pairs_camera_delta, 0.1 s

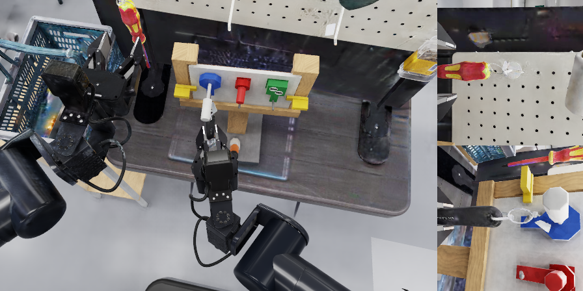R -17 -22 737, -12 -80 59, 99 -11 5, 18. L -163 -172 612, 20 -90 38, 98 18 -9, 51. Camera 857, 0 -33 -94

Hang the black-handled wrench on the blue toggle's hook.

R: position x=-5 y=-2 z=+1 rotation rx=+0.2 ry=-0.1 rz=-0.2 grip=-13 | L: position x=+0 y=+0 z=+0 grip=-1
